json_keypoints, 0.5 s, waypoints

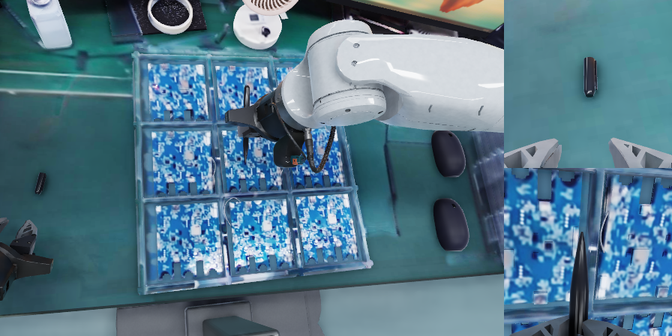R 385 41 138, 12 23 -97, -6 97 22, 9. L 248 405 74, 65 -3 -76, -15 -98 -10, 26. Camera 137 183 722, 29 -23 -93, -7 -97 22
{"right": {"points": [371.0, 14.0, 254.3, 385.8, 27.0, 135.0, 384.0, 55.2, 141.4]}, "left": {"points": [170.7, 407.7, 165.1, 244.9, 382.2, 71.4, 251.9, 427.1, 75.9]}}

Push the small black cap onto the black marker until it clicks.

{"right": {"points": [370.9, 14.1, 254.2, 385.4, 31.4, 135.9, 384.2, 50.9, 140.3]}, "left": {"points": [221.8, 400.8, 144.0, 295.9, 375.4, 50.2, 302.4, 420.8, 54.3]}}
